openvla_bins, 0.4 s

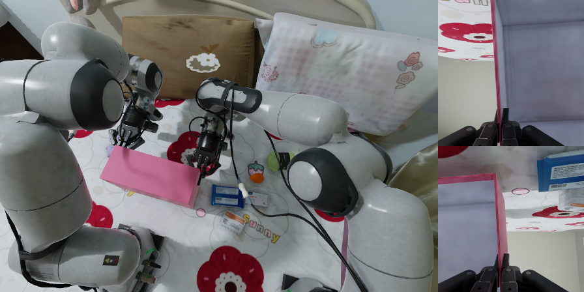R -74 125 751, -27 96 -10, 96 26 -12, 5. L -341 35 729, -27 93 -26, 96 26 -10, 5. Camera 867, 0 -40 -92

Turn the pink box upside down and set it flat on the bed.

123 138 132 125 128 129 0 123 137 133 124 128 129 0
